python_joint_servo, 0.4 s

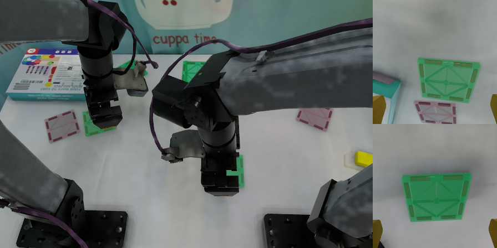R joints 59 89 51 -59 7 -28, 130 -56 54, 5 -16 -99, 100 -4 6, 92. L joints -10 92 55 -50 -13 59, 273 217 58, 8 21 -97, -93 -34 -15, 93. Camera -91 3 548, 53 3 -85, 3 -100 -2
right.servo_j([1.034, 1.547, 0.885, -1.022, 0.129, -0.493])
right.gripper.move(0.092)
left.servo_j([-0.182, 1.610, 0.958, -0.875, -0.224, 1.023])
left.gripper.move(0.093)

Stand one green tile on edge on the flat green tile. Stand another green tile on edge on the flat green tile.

right.servo_j([1.038, 1.693, 0.912, -1.021, 0.163, -0.464])
right.gripper.move(0.093)
left.servo_j([-0.192, 1.764, 0.992, -0.918, -0.296, 1.006])
